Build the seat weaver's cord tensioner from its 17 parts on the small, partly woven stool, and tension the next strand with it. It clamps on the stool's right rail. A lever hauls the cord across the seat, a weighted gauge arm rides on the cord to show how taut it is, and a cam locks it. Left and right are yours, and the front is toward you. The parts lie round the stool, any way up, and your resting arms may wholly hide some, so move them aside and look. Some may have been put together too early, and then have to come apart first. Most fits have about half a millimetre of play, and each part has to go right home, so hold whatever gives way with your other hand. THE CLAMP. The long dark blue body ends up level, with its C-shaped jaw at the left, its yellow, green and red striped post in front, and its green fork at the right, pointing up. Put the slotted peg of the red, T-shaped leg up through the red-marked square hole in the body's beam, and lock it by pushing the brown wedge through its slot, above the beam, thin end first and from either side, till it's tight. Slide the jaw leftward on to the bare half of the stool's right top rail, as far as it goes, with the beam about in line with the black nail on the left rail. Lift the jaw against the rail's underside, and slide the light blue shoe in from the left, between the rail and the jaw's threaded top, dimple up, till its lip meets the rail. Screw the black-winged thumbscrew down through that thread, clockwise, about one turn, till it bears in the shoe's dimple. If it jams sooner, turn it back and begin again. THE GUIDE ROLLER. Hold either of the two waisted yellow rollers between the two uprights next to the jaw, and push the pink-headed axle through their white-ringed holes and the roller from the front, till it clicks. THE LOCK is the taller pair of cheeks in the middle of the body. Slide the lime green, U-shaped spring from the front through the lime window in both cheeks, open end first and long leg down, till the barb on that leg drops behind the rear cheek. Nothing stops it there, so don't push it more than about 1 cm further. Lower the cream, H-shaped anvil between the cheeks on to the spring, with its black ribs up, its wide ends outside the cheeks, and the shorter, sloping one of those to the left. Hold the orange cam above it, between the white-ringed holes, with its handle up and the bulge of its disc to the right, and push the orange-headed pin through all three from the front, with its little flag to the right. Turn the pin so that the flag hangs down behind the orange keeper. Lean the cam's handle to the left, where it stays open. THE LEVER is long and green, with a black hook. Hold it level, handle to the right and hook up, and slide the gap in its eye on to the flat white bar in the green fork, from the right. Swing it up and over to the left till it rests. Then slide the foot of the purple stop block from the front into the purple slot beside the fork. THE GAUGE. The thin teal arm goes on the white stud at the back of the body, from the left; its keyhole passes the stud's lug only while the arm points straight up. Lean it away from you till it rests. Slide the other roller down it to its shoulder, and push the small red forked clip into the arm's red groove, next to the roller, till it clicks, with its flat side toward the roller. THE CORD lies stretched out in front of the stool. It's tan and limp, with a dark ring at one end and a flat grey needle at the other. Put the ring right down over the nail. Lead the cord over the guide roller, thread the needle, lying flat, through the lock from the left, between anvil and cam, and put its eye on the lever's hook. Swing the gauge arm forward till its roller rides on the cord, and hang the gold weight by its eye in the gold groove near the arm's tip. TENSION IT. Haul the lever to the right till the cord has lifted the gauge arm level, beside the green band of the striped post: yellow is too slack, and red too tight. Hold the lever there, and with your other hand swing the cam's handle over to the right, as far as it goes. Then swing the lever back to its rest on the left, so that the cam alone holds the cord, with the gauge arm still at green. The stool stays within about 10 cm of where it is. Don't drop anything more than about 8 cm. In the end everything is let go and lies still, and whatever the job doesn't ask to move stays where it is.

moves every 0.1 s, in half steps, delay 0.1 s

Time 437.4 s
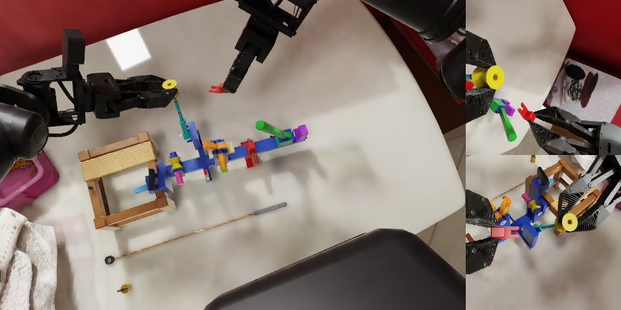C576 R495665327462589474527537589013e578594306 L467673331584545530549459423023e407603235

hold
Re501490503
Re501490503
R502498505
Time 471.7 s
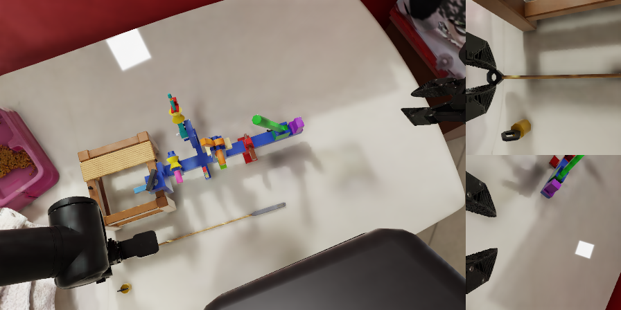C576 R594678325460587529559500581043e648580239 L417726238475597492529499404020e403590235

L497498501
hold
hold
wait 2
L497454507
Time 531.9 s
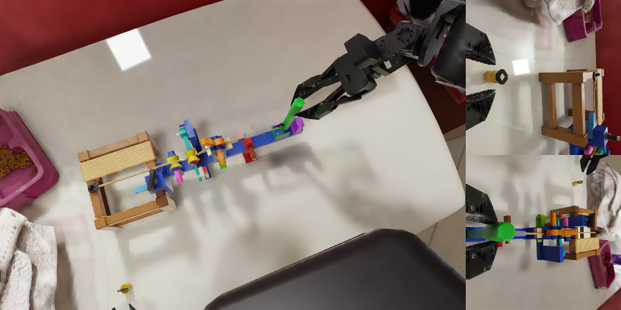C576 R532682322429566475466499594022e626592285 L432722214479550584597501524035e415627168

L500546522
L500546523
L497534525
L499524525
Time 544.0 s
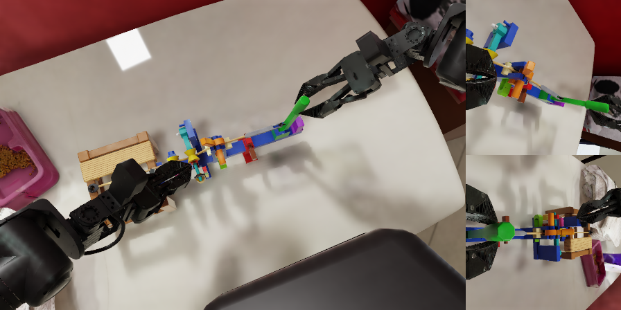C576 R535682323424560474466499594022e625594285 L474687292562562549563499423000e394601200

L490480543504538501500
L492484542504538501500
L501496537504526501500
L507506531504514501500
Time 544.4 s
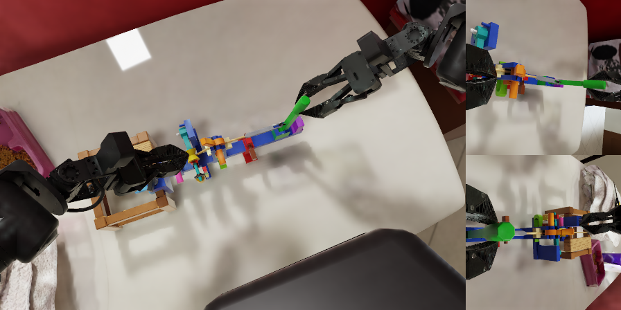C576 R535682323424560474467499594022e625594285 L473685298571561534544499410000e395602207

L512508518502510501500
L510508513502508501500
L510506513500508500500
L511506511500508500500e507500526
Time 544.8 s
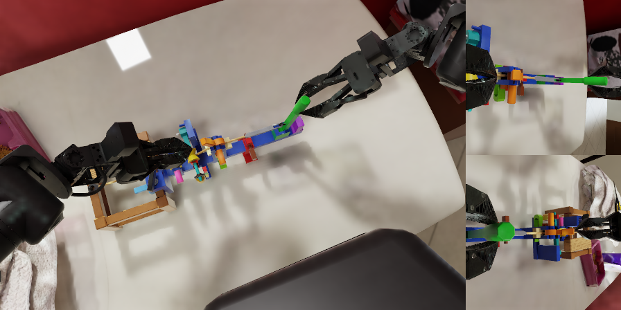C576 R535682323424560474467499594022e625594285 L475688301573562529536500407000e397604213

L510506513502506501500
L506506511502506501500
L504502506
L502498505
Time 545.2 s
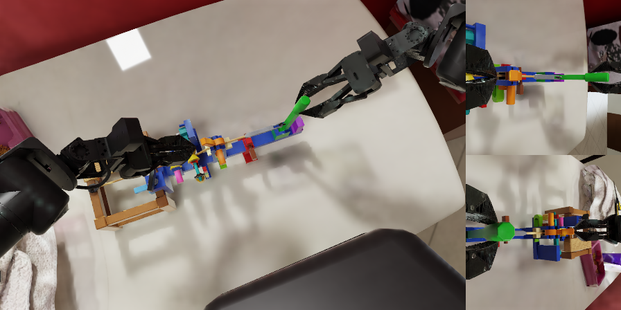C576 R535682323424560474467499594022e625594285 L477689302574561527533501406000e399605217

hold
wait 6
L515492506497500501500
L530482512
L541474516496500511500
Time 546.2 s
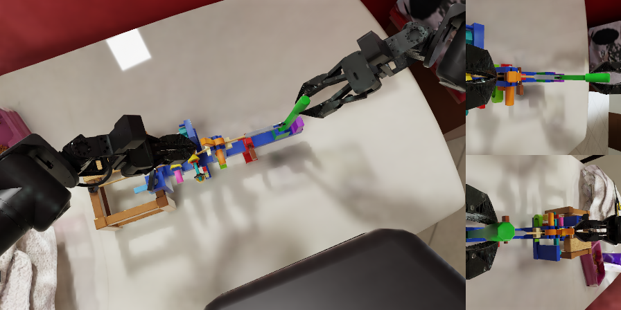C576 R535682323424560474467499594022e625594285 L478688303574562526533500406000e399604218

L539474515493500523500
L547472518494502528500
L549478519494502528500
L545488517493502525500
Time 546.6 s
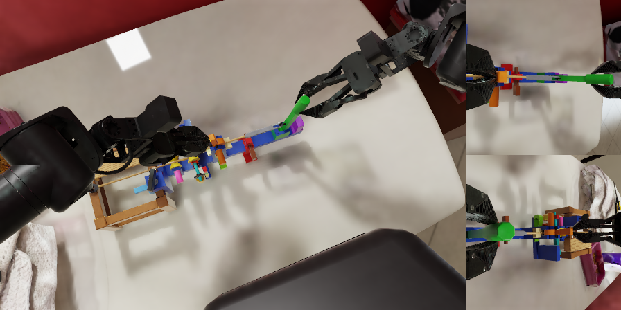C576 R535682323424560474467499594022e625594285 L486685306562575522534499406000e402601227

L541494516493502523500
L532500512495502519500
L526500510496502516500
L522504509496502516500
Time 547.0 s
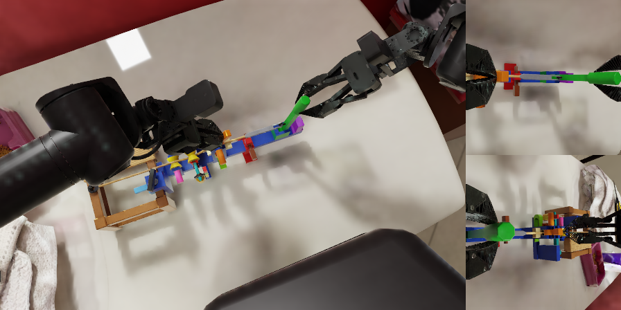C576 R535682323424560474467499594022e625594285 L493686308548586517534499406000e410598241

L524506509496502516500
L524510509497500514500
L522512509495500513500
L519514507495500513500
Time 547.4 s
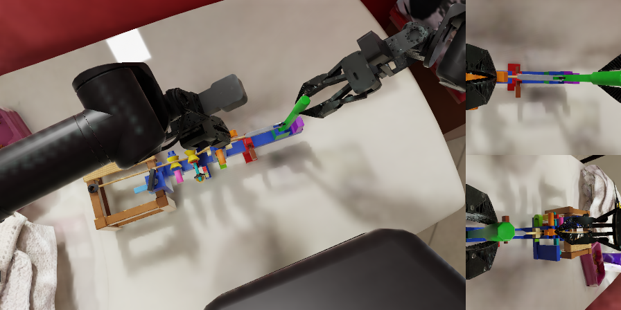C576 R535682323424560474467499594022e625594285 L496688309539591514534500406000e417598249

L517514506496502516500
L512510502496502509500
L510510502497500507500
L504514501496498509500
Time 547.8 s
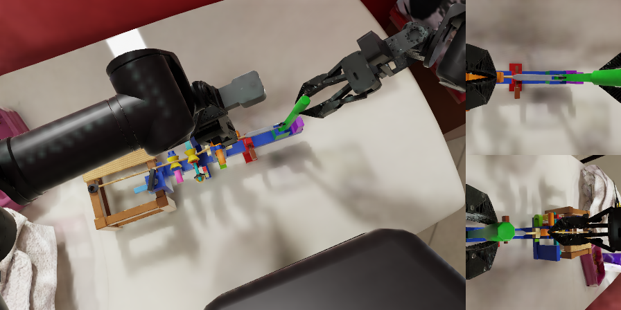C576 R535682323424560474467499594022e625594285 L499690311532594511533500406000e424597255

L506516500496500509500
L504516500497500507500
L504516500497500507500
L504516500497500507500
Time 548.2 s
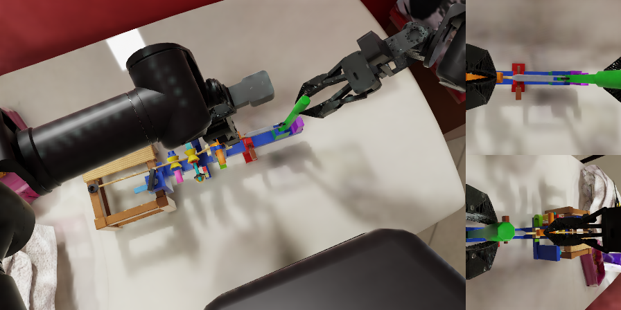C576 R535682323424560474467499594022e625594285 L500693311525596509533500406000e429598258

L503512499
L500510496
L498510495
L498510495
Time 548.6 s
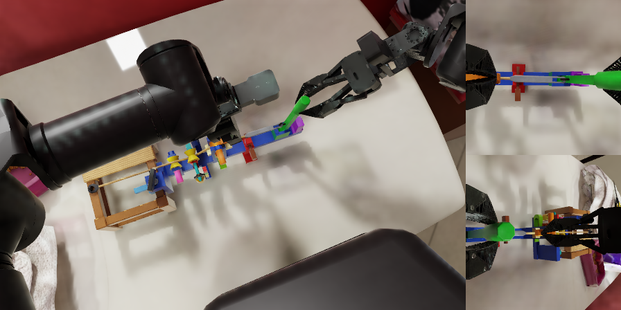C576 R535682323424560474467499594022e625594285 L500693312524597509533500406000e431597260

L498510495
L498510495
L498510495
L498510495
L498510495
L498510495
L498510495
L498510495
L498510495
L498510495
L494480493
L490450492
L492444499
L487440501
L479436492
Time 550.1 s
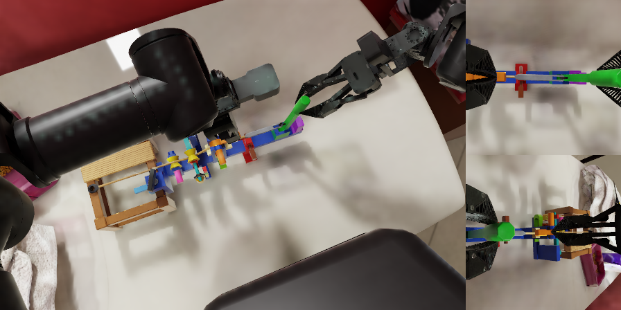C576 R535682323424560474467499594022e625594285 L499684310523597507533499406000e429593259

L483450500
R487500495505500487490 L471462491503500497540
R474498490509500476490 L453464478501500496540e445462466
R476498491508498479490 L456470485501500496533e455462472
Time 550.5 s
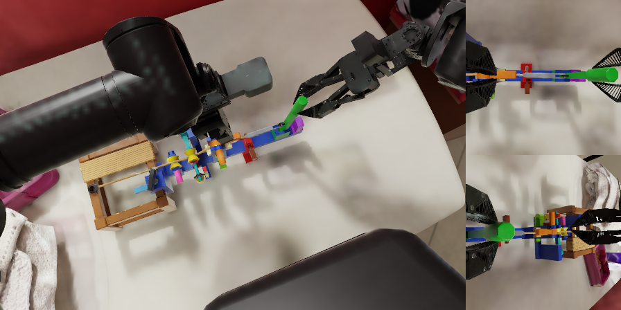C576 R533682322428564475467500594022e625592285 L494676308525597508533499406015e424588256

R479500492506498483490 L452480486503500497515
R478500491507500481490 L440488472501500496505
R476500491508500479490 L432488470501500496500
R474502490509498478490 L435486468502500494500
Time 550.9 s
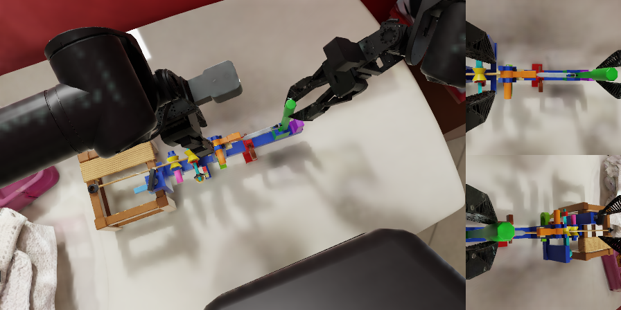C576 R528682321438575479467500594022e625589286 L484672304528596509533500406039e413583248

R474504490509498478490 L435486468502500494500
R474504490508498479490 L432488470502498494500
R476506491508498479490 L435488468502498494500
R474508490508498479490 L433488468502500494500
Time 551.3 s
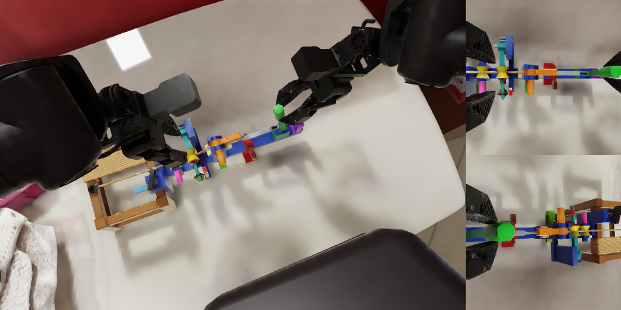C576 R524683319450585483467499594022e620587291 L471669298532594511533500406039e402580234

R474508490508500479490 L435488468502500494500
R474508490509500478490 L433488468502498494500
R476510491509498478490 L435488468
R478510491505498481490 L441490471501498496500
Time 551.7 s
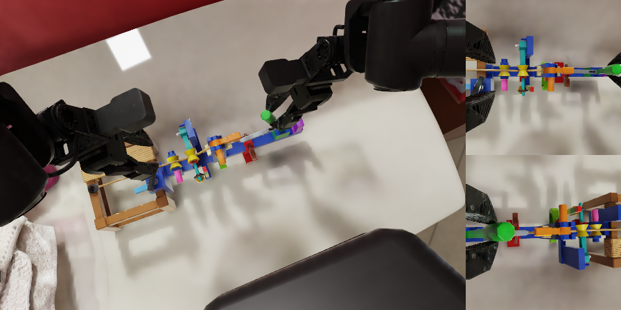C576 R519685317464593488467499594022e611586297 L458666291535593512533500405039e395579219

R485506494502500488490 L464494482
R493502497 L468496483501500496500
L472492485
L467494485501498496500
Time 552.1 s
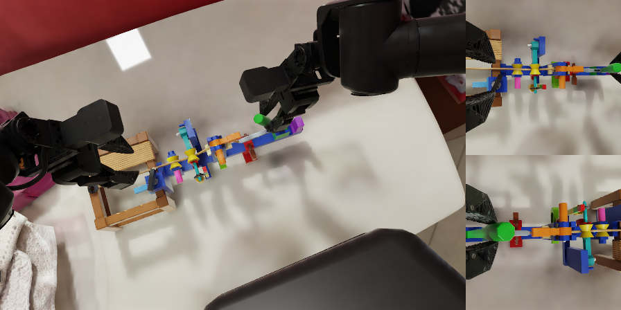C576 R517686317471595490466499594022e605586301 L450665288537592513532500405039e392579208

L476496489
L479498488
L484498492
L486496492
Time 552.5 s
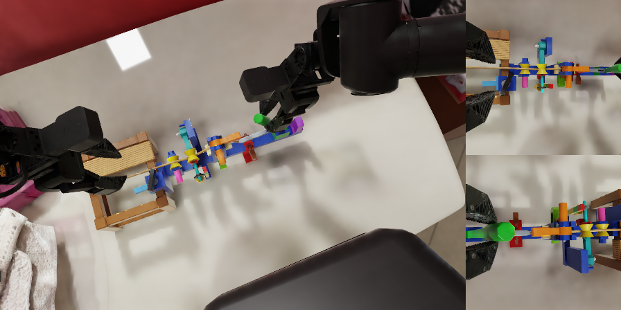C576 R517686317471595490466499594022e605586301 L445664285538591514533500405039e391579202

L488498493501500498500
L488498493
L486498492
L491498496
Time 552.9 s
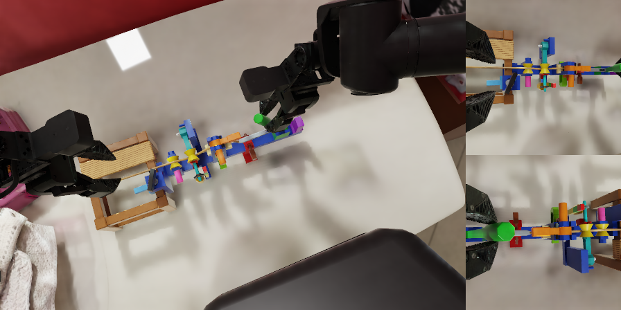C576 R517686317471595490467500594022e605586301 L442663284539591514532500405039e391579199

hold
hold
hold
R500500500500500500518
R500500500500500500518
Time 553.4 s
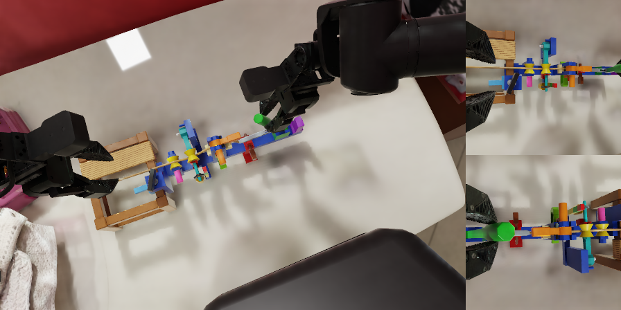C576 R517686316471595490467500594022e605586301 L442663284539591514533500405039e391579199

R498500499502500501516
R497498501502500501507
hold
hold
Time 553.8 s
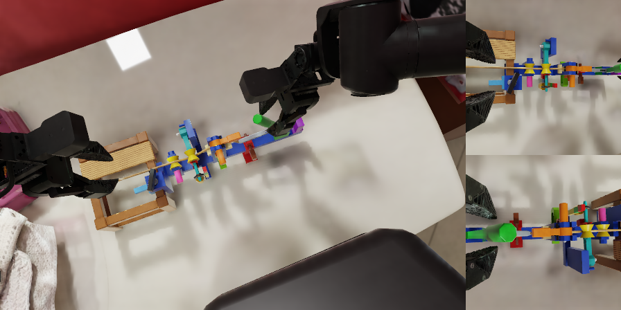C576 R517686316471595490467499594038e605586300 L442663284539591514533500405039e391579199

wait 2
R507476503
R515452506
R516434513
R516428515
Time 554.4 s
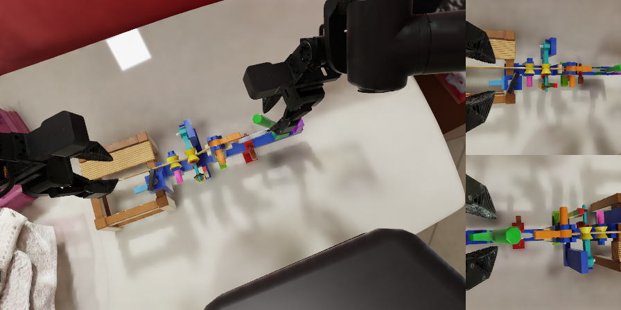C576 R519680316472595490467500594038e607583300 L442663284539591514533500405039e391579199

R514416514
R512406513
R510400513
R510402513
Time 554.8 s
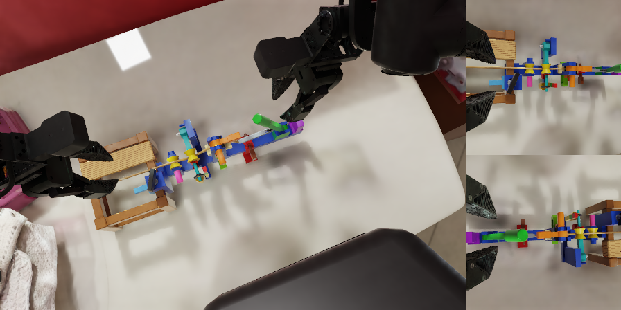C576 R522664317472595489467501594038e612576297 L442663284539591514533500405039e391579199

R505438510
R499476508
hold
hold
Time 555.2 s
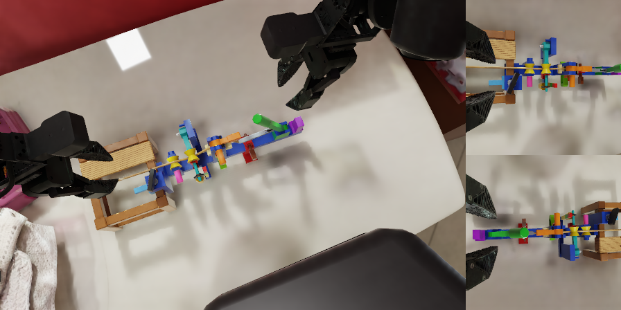C576 R523655319471595491467499594038e614572296 L442663284539591514533500405039e391579199

hold
hold
hold
hold
